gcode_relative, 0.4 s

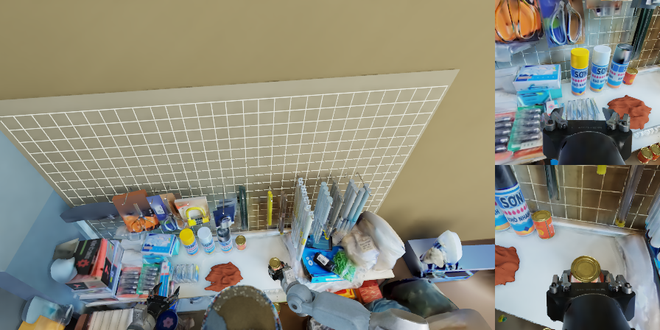R 475 -153 42, 75 19 -63, 26 -97 2, 55. L 370 314 171, 82 -21 -54, -26 -96 -2, 80. Camera -55 -17 1283, 70 -3 -71, -8 -100 -3

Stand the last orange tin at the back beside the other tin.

T1 G91 G1 X7.4 Y7.0 Z20.8 A0.0 B0.0 C0.0 S14.1
T2 G91 G1 X0.0 Y0.0 Z0.0 A0.0 B0.0 C0.0 S79.7
